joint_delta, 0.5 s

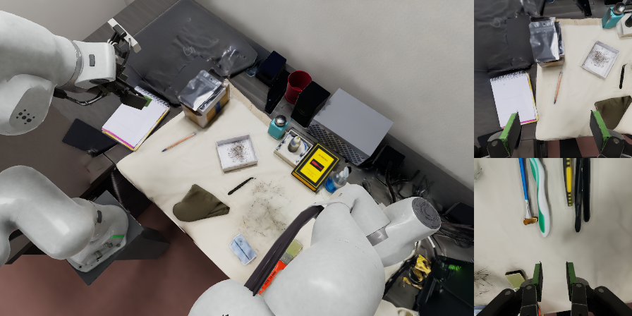R joints 54 25 -56 -131 26 128 -10, 464 -316 82, -22 0 -97, -16 -99 3, 33. L joints 4 -62 6 -161 2 124 11, 344 353 384, 44 -1 -90, -3 -100 -1, 87. Camera 224 -91 987, 24 22 -94, 67 -74 0

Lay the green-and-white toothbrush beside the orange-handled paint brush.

R461531536539532486467501 L500500500500500500500501
